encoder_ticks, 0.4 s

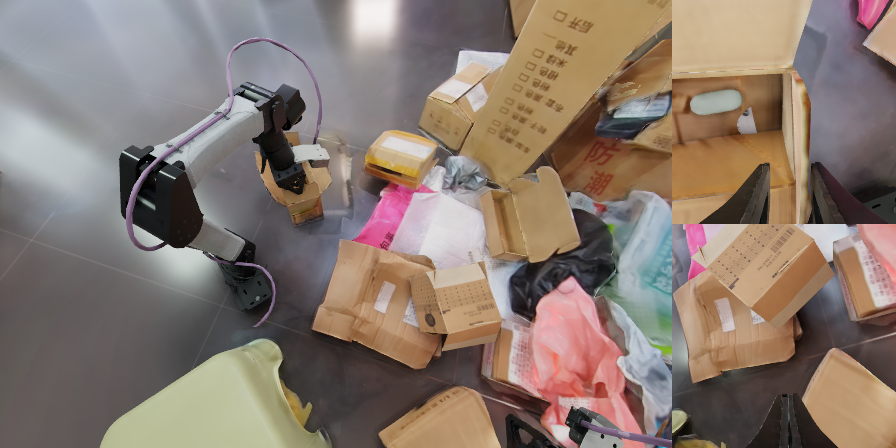R joints 4 70 80 -74 -28 -8, 251 -213 292, 36 49 -79, 39 -85 -35, 0. L joints 29 79 66 -77 16 41, 215 376 166, 13 -24 -96, -23 -95 21, 21. Camera 76 -18 810, 23 36 -90, 84 -54 0
2094,2841,2962,1203,1730,1956,0,2374,2944,2795,1170,2228,2514,21

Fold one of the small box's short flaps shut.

2094,2841,2962,1203,1730,1956,0,2426,2994,2819,1178,2255,2578,35
